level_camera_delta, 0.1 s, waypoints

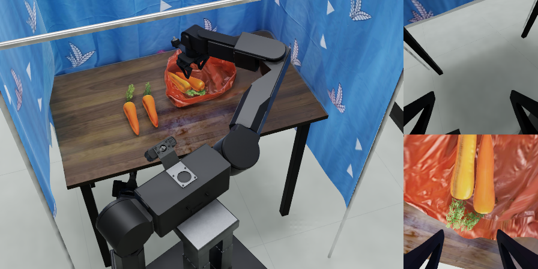R -31 1283 1430, 1 100 0, 70 -1 72, 67. L -268 1625 1146, 1 53 85, 99 13 -9, 99. Base. Camera 1400, 0 76 66, 100 0 0

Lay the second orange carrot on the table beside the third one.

R514503512500500500501 L500500500500499500500 B500500500
